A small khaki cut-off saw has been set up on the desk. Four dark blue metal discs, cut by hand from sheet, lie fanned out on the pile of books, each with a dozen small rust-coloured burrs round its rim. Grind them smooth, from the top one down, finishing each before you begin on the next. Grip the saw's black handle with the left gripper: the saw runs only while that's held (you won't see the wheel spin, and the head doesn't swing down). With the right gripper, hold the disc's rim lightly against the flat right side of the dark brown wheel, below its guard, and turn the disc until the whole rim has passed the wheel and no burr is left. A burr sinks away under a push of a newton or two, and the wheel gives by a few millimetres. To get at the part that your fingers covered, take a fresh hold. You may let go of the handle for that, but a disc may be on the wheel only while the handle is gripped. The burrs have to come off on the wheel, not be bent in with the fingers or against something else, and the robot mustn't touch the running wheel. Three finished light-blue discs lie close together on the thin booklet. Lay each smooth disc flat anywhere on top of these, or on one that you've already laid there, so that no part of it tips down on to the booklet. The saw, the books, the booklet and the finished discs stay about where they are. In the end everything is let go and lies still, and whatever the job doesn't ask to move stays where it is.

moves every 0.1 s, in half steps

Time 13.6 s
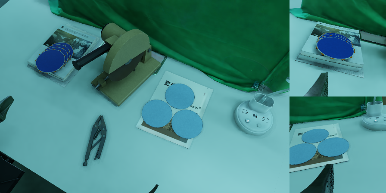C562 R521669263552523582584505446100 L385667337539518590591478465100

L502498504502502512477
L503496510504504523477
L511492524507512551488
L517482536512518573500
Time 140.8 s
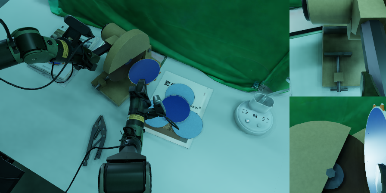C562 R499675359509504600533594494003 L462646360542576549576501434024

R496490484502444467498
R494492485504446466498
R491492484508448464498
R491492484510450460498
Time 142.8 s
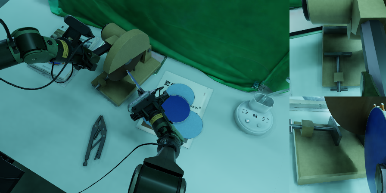C562 R497684353459528587580466549003 L462646360542576549576501434024

R497504504517520443498
R498504505514522447498
R498502505512526450498
R497502504508530457498
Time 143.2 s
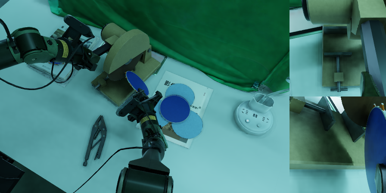C562 R497686354481531593567435536003 L462646360542576549576501434024

R497500504508532459498
R495500503505536463498
R494500501502538467498
R491502500501542468498
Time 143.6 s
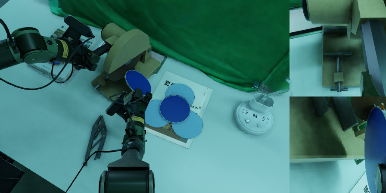C562 R496686354505530595556420523003 L462646360542576549576501434024

R491506500500544470498
R489504504499548469498
R487502505497552470498
R488498507496556472498
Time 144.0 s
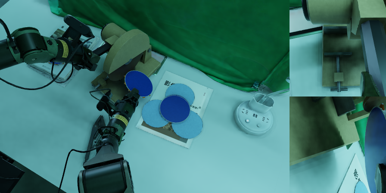C562 R494688355535528590544411511003 L462646360542576549576501434024

R486494508498556476498
R489490508499550482498
R489486508501544486498
R492486507501530490498
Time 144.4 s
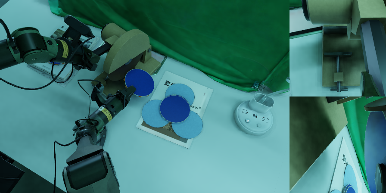C562 R493687356560523576534406502003 L462646360542576549576501434024

R492486507502520495498
R496488505504506498498
R496488505505498502498
R504490498504498503498
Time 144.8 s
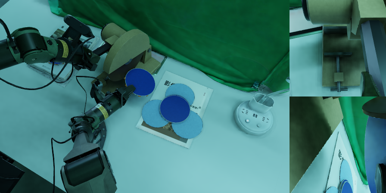C562 R493686356565522573531405500003 L462646360542576549576501434024

R510490493
R519488485500500500498
R523488480498502501498
R521488484
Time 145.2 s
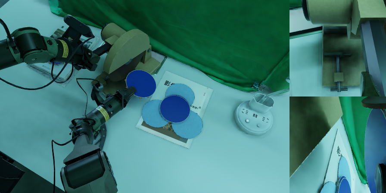C562 R494686354565522573530405502003 L462646360542576549576501434024

R517490493
R514492497
R512494498
R510494497
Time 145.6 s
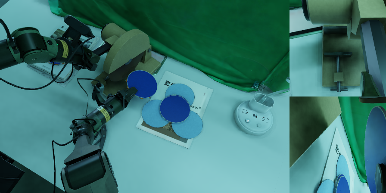C562 R495685354565522573530405502003 L462646360542576549576501434024

R510494497
R508494498
R504498500
hold
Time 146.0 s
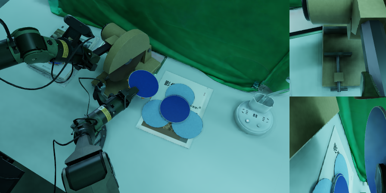C562 R496684353566522572531405501003 L462646360542576549576501434024

hold
hold
hold
hold
R501484493505496502498 L501500502502500499527
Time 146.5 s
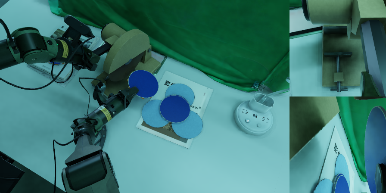C562 R496684353565522572532405501003 L462646360542576549575501434026

R502468483512492505498 L501500502502500499527
R500432462526478513498 L500500500500498500521
R495404446537468521498 L491500496
R483386418544456531498 L484492488
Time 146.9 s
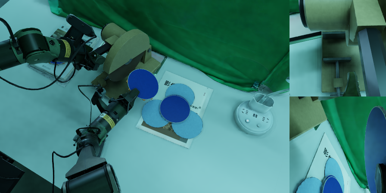C562 R496674346554517582540409493003 L463646361543575550575501434049

R471380402548448538497 L481484481
R456394383545440546498 L471462468
R449408373540436549498 L465440457496496497500
R444430371532438546498 L470422441487492484500
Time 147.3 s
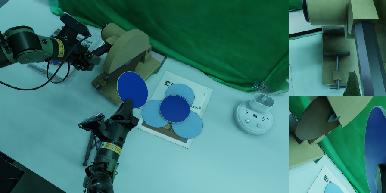C562 R490656326522505597565425489003 L460640357543575550575501434049

R445448375524442544498 L478414430478486473500
R456468403515456533498 L503426409456478460500
R467482431511468524498 L522442394437472452500
R481490465507482512498 L537474380420466457477
